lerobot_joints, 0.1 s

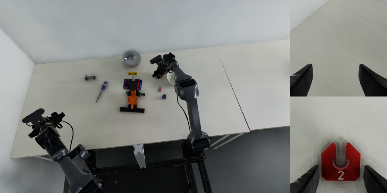R joints 12 143 -117 9 55 -27, 536 -189 23, 22 14 -97, 52 -85 0, 58. L joints 38 35 -30 -3 40 5, 169 429 237, 60 45 -66, 58 -81 -2, 63. Camera -156 -33 998, 47 -3 -88, -9 -100 -1
{"right_j1.pos": 12.2, "right_j2.pos": 143.2, "right_j3.pos": -117.2, "right_j4.pos": 8.7, "right_j5.pos": 54.8, "right_j6.pos": -26.8, "right_grip.pos": 58, "left_j1.pos": 37.5, "left_j2.pos": 35.1, "left_j3.pos": -29.9, "left_j4.pos": -3.2, "left_j5.pos": 40.2, "left_j6.pos": 4.5, "left_grip.pos": 63}

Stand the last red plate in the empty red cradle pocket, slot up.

{"right_j1.pos": 12.3, "right_j2.pos": 144.3, "right_j3.pos": -117.7, "right_j4.pos": 9.1, "right_j5.pos": 54.1, "right_j6.pos": -27.0, "right_grip.pos": 58, "left_j1.pos": 37.5, "left_j2.pos": 35.1, "left_j3.pos": -29.9, "left_j4.pos": -3.2, "left_j5.pos": 40.2, "left_j6.pos": 4.5, "left_grip.pos": 63}
